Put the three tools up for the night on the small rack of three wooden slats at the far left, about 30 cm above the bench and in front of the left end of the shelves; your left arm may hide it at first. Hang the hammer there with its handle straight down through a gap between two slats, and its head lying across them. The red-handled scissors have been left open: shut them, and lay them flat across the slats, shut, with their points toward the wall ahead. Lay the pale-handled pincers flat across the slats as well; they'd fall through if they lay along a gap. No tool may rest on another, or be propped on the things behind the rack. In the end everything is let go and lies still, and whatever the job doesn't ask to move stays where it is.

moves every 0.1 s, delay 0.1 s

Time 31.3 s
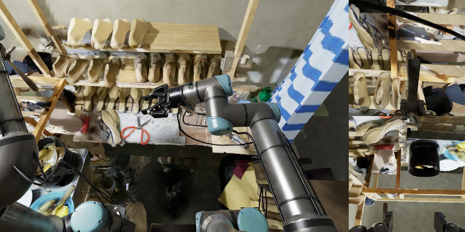C556 R468652365408539504496500400060 L329628404505590543400503506018

L447504485499501503490
L469502491
L484501495
L493500498
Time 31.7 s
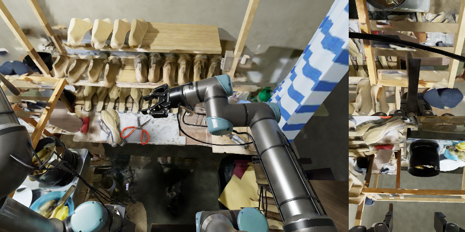C556 R468652365408539504496500400060 L317629400503591542400500507018

L497500499
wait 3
L499502505
L498505511
L498507516
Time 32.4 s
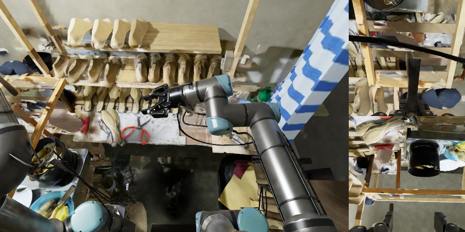C556 R468652365408539504496500400060 L316629401503591542400500507018

L498509520
L498508519
L498509519
L498509520
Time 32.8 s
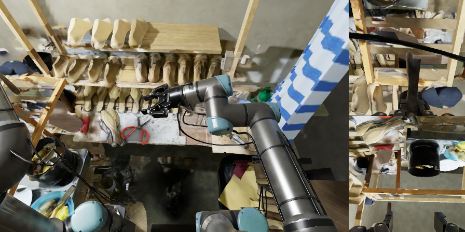C556 R468652365408539504496500400060 L315631405503590542400500507018

L498509521
L498510522
L498508519
L498511518
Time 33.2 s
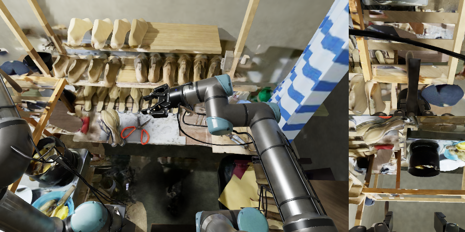C556 R468652365408539504496500400060 L315634410503591542400500507018

L498513517
L498515517
L498518517
L499516514
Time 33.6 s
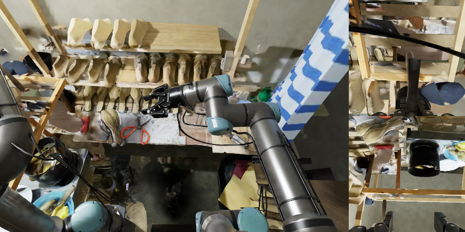C556 R468652365408539504496500400060 L314636414503590543400500507018

L499518510
L500519506
L500522503
L500524502
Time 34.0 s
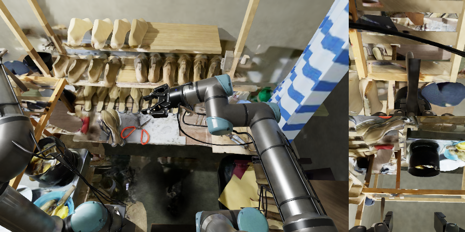C556 R468652365408539504496500400060 L314641416503591542400500507018

L501523500
L501523500
L501519500
L501519500
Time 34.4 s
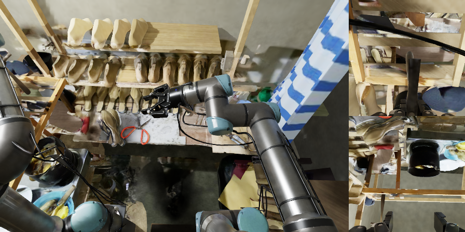C556 R468652365408539504496500400060 L314647416503591542400500507018

L501520500
L501521500
L501523500
L501523500
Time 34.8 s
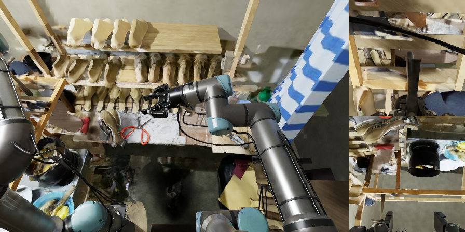C556 R468652365408539504496500400060 L314652416503591542400500507018

L501524499
L501520499
L501520499
L501520499
